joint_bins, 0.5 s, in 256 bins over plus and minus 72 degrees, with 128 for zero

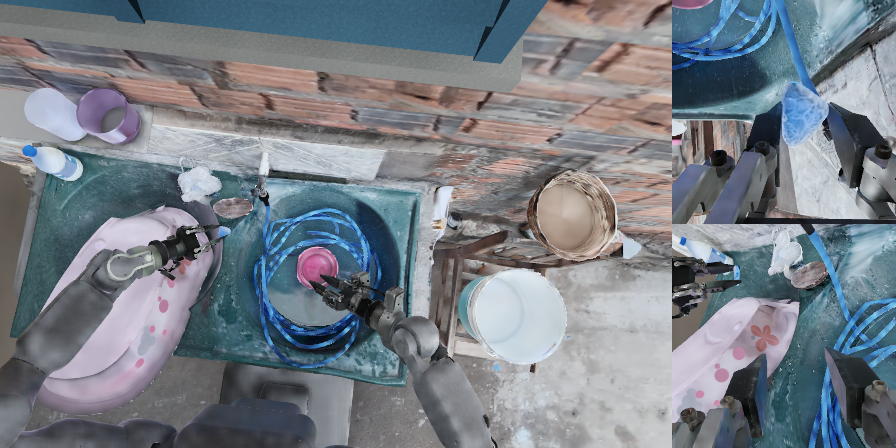R joints -69 -22 38 120 140 -33 -13, 428 -108 245, 34 80 -49, 45 -60 -66, 41. L joints 84 56 -32 -108 79 8 -30, 528 176 193, 45 -59 -67, 86 48 16, 29. Camera 418 -153 1349, 14 1 -99, 12 -99 0

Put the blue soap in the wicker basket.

131 122 122 128 129 132 122 114 129 127 122 117 136 142 140 1
